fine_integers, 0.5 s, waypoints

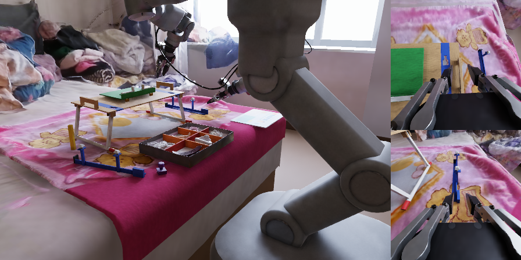R 464 -317 70, 85 2 -53, 3 -100 0, 31. L 617 -117 219, 50 -8 -86, 1 -99 10, 35. Camera -461 948 466, 59 -73 -33, -78 -63 0
46397,-31740,6953,-27380,-357,-15114,3132,61653,-11685,21912,29425,594,7963,3497

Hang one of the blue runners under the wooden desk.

47403,-31526,5069,-27244,-511,-15277,3024,61678,-11633,21845,29415,637,7928,3600
